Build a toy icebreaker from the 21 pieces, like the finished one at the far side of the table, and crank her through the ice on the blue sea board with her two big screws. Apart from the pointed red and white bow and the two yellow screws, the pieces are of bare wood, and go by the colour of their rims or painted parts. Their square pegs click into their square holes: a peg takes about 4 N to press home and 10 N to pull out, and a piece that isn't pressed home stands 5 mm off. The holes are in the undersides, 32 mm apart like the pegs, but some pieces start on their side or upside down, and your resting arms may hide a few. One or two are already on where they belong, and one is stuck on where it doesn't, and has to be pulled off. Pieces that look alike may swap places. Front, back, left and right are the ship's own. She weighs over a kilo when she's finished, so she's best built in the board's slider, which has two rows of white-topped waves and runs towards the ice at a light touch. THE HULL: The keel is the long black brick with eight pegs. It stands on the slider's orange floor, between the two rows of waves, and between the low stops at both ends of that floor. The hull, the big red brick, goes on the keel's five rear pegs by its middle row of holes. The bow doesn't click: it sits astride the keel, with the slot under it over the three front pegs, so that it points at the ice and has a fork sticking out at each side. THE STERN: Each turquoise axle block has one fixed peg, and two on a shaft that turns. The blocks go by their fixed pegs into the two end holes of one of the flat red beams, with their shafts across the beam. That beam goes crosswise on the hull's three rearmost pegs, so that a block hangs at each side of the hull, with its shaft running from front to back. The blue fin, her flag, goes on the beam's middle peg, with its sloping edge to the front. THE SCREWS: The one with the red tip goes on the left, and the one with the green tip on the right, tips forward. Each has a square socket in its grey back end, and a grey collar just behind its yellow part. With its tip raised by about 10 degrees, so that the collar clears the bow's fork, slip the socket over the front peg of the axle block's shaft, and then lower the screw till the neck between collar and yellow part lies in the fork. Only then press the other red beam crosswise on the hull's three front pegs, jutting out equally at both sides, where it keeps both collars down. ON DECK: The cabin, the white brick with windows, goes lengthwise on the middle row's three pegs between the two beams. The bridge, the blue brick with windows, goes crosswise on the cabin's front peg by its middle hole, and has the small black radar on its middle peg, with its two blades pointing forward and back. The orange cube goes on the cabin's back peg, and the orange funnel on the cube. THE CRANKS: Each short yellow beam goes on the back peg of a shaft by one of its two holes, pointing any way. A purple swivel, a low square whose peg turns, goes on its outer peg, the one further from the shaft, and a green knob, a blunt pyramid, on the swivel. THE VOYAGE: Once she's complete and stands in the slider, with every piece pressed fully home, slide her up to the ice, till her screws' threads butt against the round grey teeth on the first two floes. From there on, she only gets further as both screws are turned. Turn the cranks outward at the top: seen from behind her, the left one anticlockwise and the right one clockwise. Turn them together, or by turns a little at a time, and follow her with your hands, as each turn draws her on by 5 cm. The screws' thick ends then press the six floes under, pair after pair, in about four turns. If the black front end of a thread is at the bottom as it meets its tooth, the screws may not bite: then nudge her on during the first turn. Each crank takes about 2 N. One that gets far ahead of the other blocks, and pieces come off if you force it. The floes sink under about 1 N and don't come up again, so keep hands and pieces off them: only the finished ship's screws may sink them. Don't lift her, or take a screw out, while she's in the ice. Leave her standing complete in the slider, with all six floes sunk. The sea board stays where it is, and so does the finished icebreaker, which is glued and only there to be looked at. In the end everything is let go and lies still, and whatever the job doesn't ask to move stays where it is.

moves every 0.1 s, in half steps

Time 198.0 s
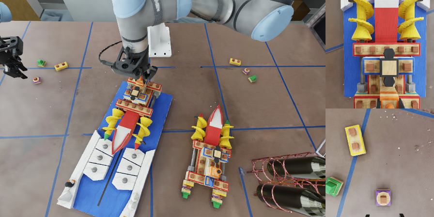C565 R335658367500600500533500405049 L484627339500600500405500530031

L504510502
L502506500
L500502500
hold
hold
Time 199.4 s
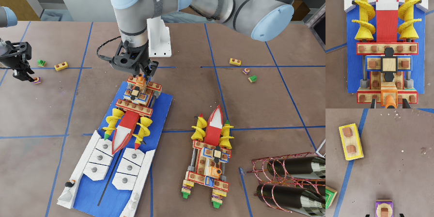C565 R337666368499600500533500405049 L484622339501600500405501530049

R506554500 L583336530500492502500
R504538500 L624342546500484502500
R502524500 L658354559500476500500
R502514500 L687380570500470500500
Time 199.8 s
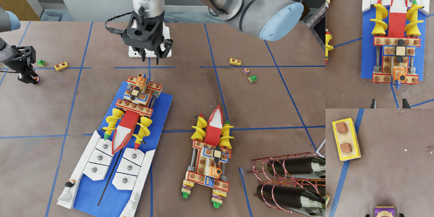C565 R338672368499600500533500405049 L497601344500600500403500524049

R502508500 L705402577498464500500
R502504500 L718426584498460500500
L724446586498458500500
L730464588500456500500
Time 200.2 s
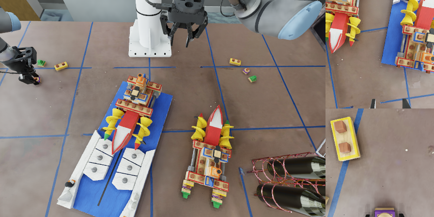C565 R338673368500600500533500405049 L522591354500600500400500509049

L732478588500454500500
L732494590500454500500
L732504590500454500500
L730518590500454500500
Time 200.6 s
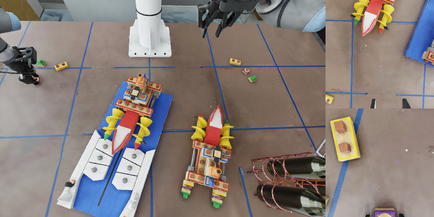C565 R338673368500600500533500405049 L550591365500600500401500490049

L728528590500454500500
L724540590500454500500
L722550590500454500500
L718564588500456500500
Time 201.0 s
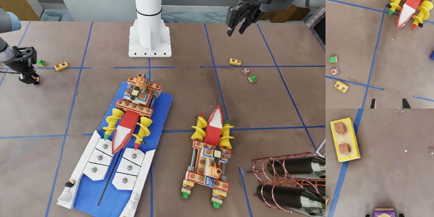C565 R338673368500600500533500405049 L578596375501600500404501471049

L716574588498458500500
L710590586498460500500
L704602583498462500500
L695622579500464500500
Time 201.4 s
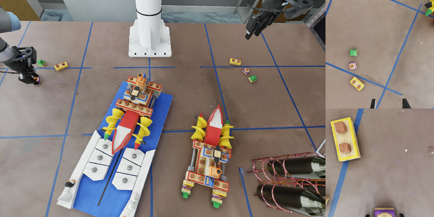C565 R338673368500600500533500405049 L603607385500600500411500455049

L687638576500466500500
L671660570500472500500
L655676565500476500500
L628686554500484500500
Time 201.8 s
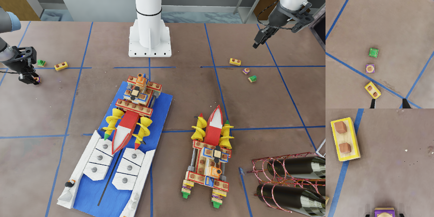C565 R338673368500600500533500405049 L623626393500600500417500445049

L602690543500488500500
L571676531500494500500
L547662520
L528632511
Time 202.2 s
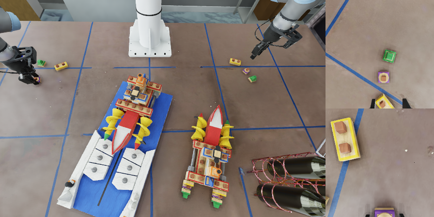C565 R338673368500600500533500405049 L633645397501600500419501442049

L514606507
L506572502
L502544502
L500524500
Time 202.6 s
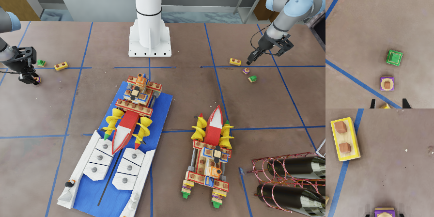C565 R338673368500600500533500405049 L634657397501600500419501442049

L500510500
L500504500
hold
hold
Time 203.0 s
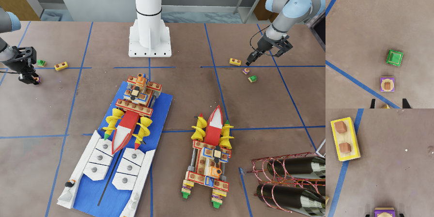C565 R338673368500600500533500405049 L634659398500600500419501442049

hold
hold
R500500500500500500460
R500500500500500500460
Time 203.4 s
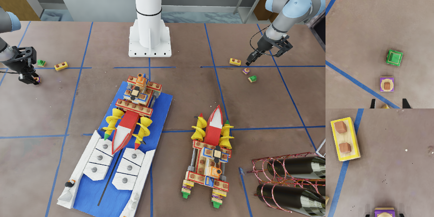C565 R338673368500600500533500405049 L634659397500600500419500442049

R500500500500500500460
hold
R500500500500500500462
R500500500500500500469
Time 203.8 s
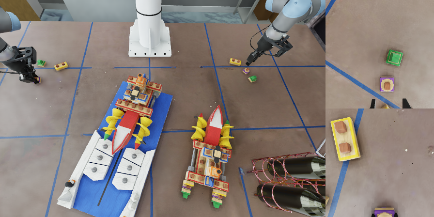C565 R338673368500600500533500405031 L634659398500600500419500442049

R500480500500500500469
R500462500500500500469
R510424508500498500490
R517394519500494500490
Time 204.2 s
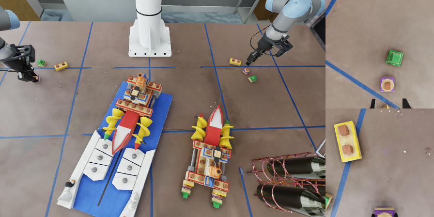C565 R338669368500600500533500406031 L634659398500600500419500442049

R552386554500486500490
R584386590500478500490
R611418615500472500490
R626448632500468500490
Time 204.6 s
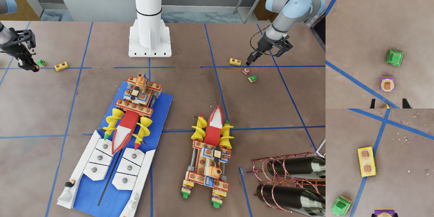C565 R347657377499600500540500408031 L634659398500600500419500442049

R609498613500470500490
R588536592500474500490
R557556561500482500490
R534562536500490498490
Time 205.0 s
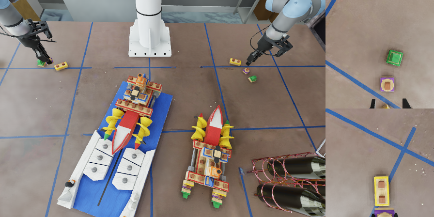C565 R357658388499600500549500413031 L634659398500600500419500442049

R519550519
R510534508
R506518504
R504510502
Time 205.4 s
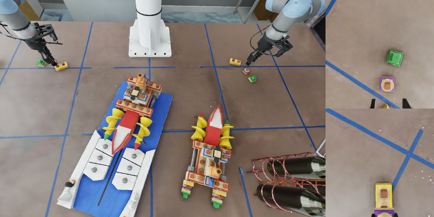C565 R360663391500600500551500414031 L634659398500600500419500442049

R502504500
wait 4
R498502500
R496506502
R496510502
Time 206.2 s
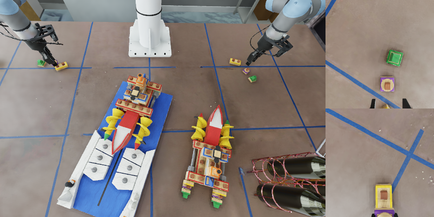C565 R360664391500600500551500414031 L634658398500600500419500442049

R496512502
R498512502
R498510500
R500510500
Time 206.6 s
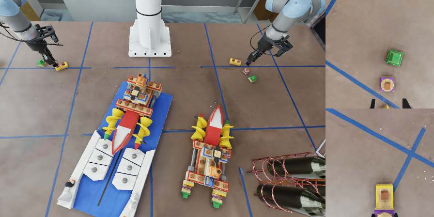C565 R359666391500600500551500414031 L634658398500600500419500442049

R500510500
R500508500
R500508500
R498506502
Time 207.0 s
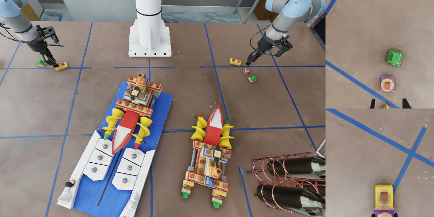C565 R360667391500600500551500414031 L634658398500600500419500442049

R498504500
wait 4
R500502500
R500504500
R500506500
R500508500
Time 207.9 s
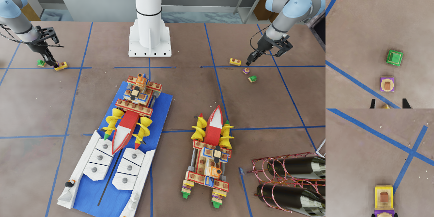C565 R359667391500600500551500414031 L634658398500600500419500442049

R500510502
R498510502
R498510502
R498508502
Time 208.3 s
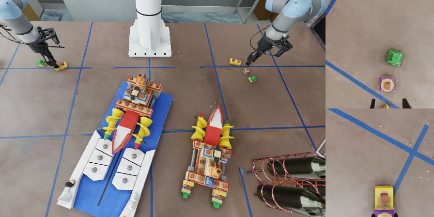C565 R359668391500600500551500414031 L634658398500600500419500442049

R498506500
hold
R502500500
hold
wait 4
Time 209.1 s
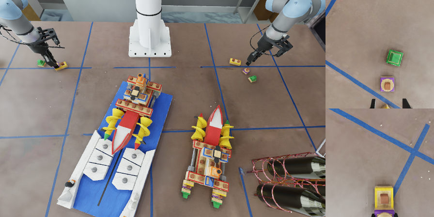C565 R359669391500600500551500414031 L634659398500600500419500442049

R502500500500502500519 L504512492
R500500500500502500519 L511524484
R500482500500502500519 L513546481
R500464500500500500519 L513564481
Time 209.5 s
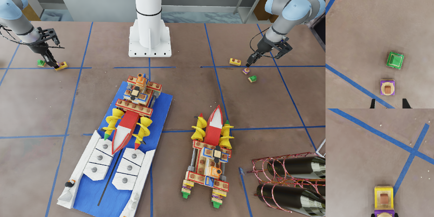C565 R359669391500600500551500414040 L635661396501600500419501442049

R486430503500512500517 L509570484
R470400507500524500500 L506572490
R425388517500552500500 L502562494
R387384525500574500500 L500552498
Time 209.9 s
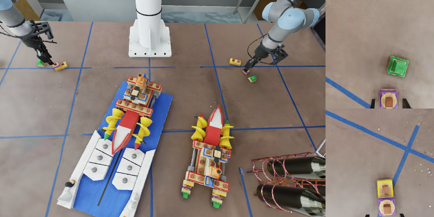C565 R357661391500600500545500411050 L636669395500600500419501442049

R360410532500590500500 L500536498
R346440537500598500500 L500522500
R368486532500586500500 L500512500
R391526525500574500500 L500506500
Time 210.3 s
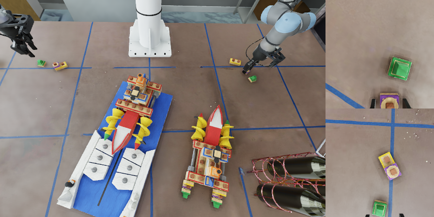C565 R339651396501600500506500400050 L636673395500600500419501442049

R427546517500550500500
R456556510500532500500
R476544507500518502500
R490530504500508500500
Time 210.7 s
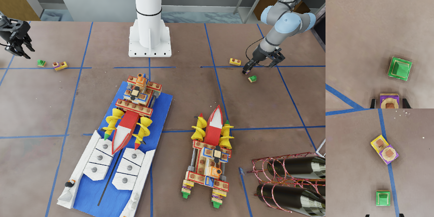C565 R332657397500600500489500401050 L636673395500600500419500442049

R496516502
R498508500
hold
hold
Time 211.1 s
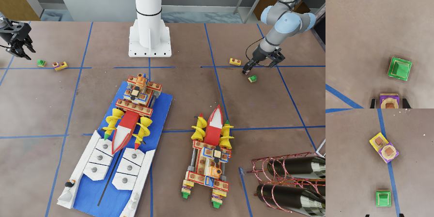C565 R331658397500600500488500401050 L636673395500600500419500442049

hold
hold
hold
L500500500500502500460
L500498500500502500460
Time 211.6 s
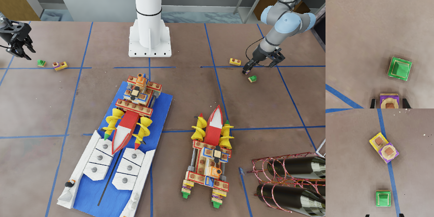C565 R331659397500600500488500401050 L636673395500600500419500442049

L500500500500502500460
hold
L500500500500500500462
L500500500500500500469
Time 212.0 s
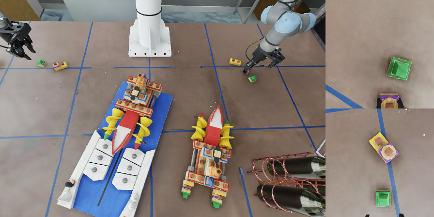C565 R331659397500600500488500401050 L636673395500600500418500442031

L500480500500500500469
L500460500500500500469
L489424512500486500490
L481394521500472500490
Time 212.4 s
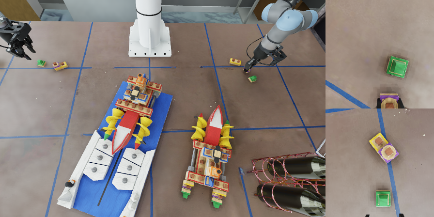C565 R331658397500600500488500401050 L635669395500600500419500441031

L452392550500444500490
L429398575500422500490
L414430590500410500490
L406458598500406500490
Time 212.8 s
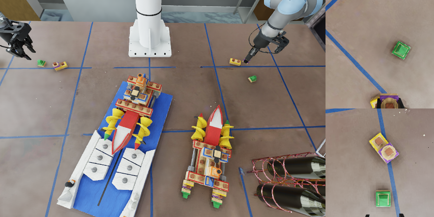C565 R332658397500600500488500401050 L629658401500600500434500424031

L420498585500416500490
L435532569500428500490
L458550546500450500490
L475560529500468500490
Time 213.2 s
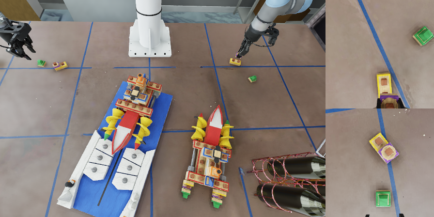C565 R332658397500600500488500401050 L620658411500600500463500407031

L485550515500482500490
L494534508500490500490
L496520504
L498512502
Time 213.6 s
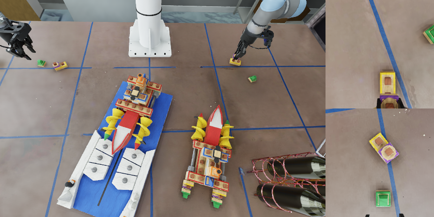C565 R332658397500600500488500401050 L618664413500600500471500404031

L500506500
L500504500
hold
hold
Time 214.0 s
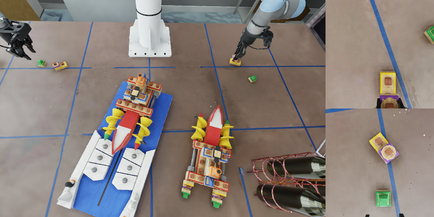C565 R331658397500600500488500401050 L618664413500600500471500404031

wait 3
L502504500
L504508500
L504510500
L502512500
L502510500
L500510500
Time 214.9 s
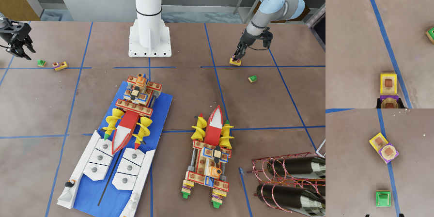C565 R331658397500600500488500401050 L619666413500600500471500404031

L500510500
L500510500
L500508500
L500508500
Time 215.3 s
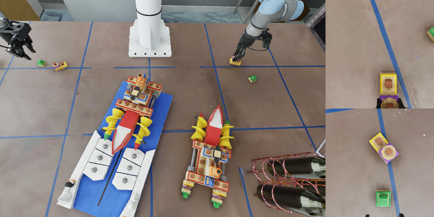C565 R331658397500600500488500401050 L619667413500600500471500404031

L502506500
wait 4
L500502500
L500504500500502498490
L500506500
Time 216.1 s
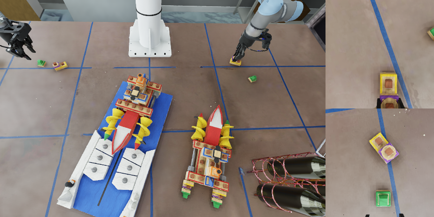C565 R331658397500600500488500401050 L619667413500600500471500404031

L502508500
L502510500
L502510500
L502510500
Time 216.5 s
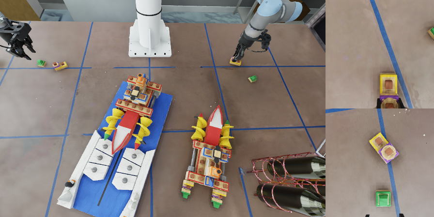C565 R331658397500600500488500401050 L619669413501600500470500404031

L502508500
L502504500
hold
hold
L498500500
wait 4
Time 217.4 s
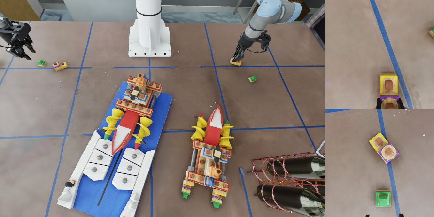C565 R331658397500600500488500401050 L619669413501600500470500404031

R510510500 L498500500500500500519
R518522499 L498498500500500500519
R522546497 L498482500500500500519
R526564497 L498466500500500500519
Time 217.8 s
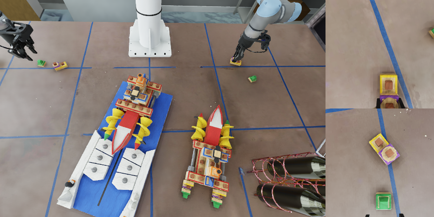C565 R333661397500600500488500401050 L619669413501600500470500404040

R520572497 L504434492500512500517
R514574499 L515406483500522500500
R510564498 L534394457500544500500
R506554500 L549390436500560500500
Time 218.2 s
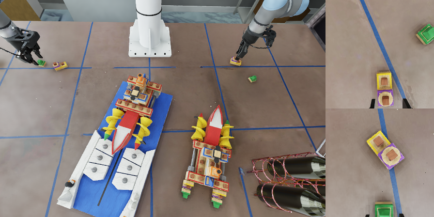C565 R334669397500600500488500401050 L620660410501600500462500408050

R506536500 L564404417500574500500
R504524500 L574418403500582500500
R504512500 L579442393500586502500
R504506500 L583460390502588502500
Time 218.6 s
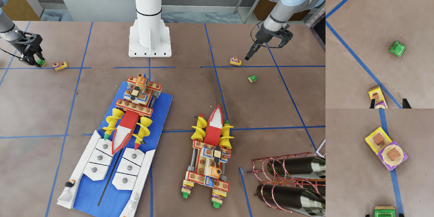C565 R335672397500600500488500401050 L627650401501600500438500422050

R504504500 L579486391502588502500
R504502500 L577504397502586502500
L562532417500574502500
L547554436500562500500
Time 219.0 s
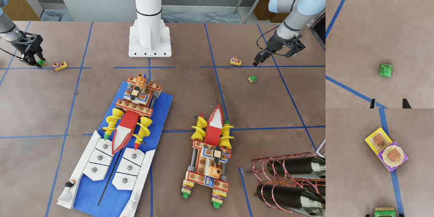C565 R335673397500600500488500401050 L637650387500600500412500452050

L532562459500542500500
L517562475500526500500
L511546486500514500500
L504530494500506500500
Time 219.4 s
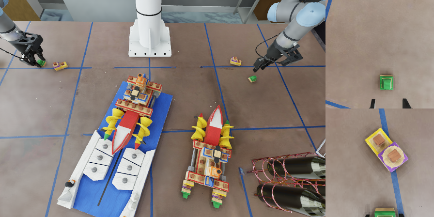C565 R335673397500600500488500401050 L640657383500600500406500465050

L502518498
L500508500
hold
hold
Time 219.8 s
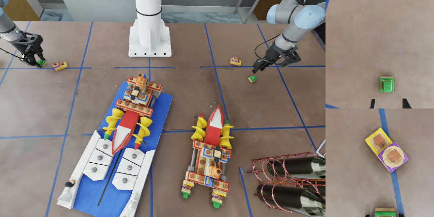C565 R335673397500600500488500401050 L640659383500600500406500466050

hold
hold
R500500500500500500460
R500500500500500500460
R500500498500500500460
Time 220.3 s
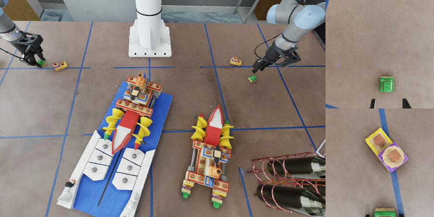C565 R335673397500600500488500401050 L640659383500600500406500466050

hold
R500500498500500500462
R500500500500500500469
R500482500500500500469
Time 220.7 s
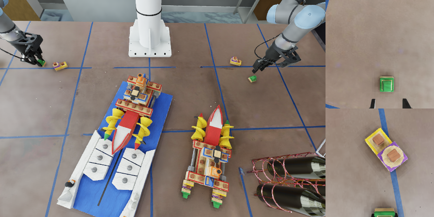C565 R335673397500600500488500401031 L640659383500600500406500466050

R500462500500500500469
R508426498500492500490
R514394497500482502490
R555378486500452500490
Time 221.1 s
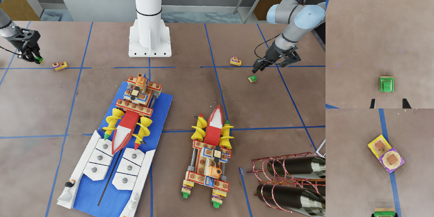C565 R336666397500600500491500400031 L640659383500600500406500466050

R593370478500426500490
R621398471500408500490
R638428466500400500490
R619478471500410500490
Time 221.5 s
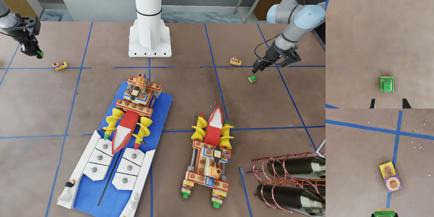C565 R347654394500600500520500402031 L640659383500600500406500466050

R599520476500424500490
R567544485500448500490
R540556490500466500490
R520548497500482500490
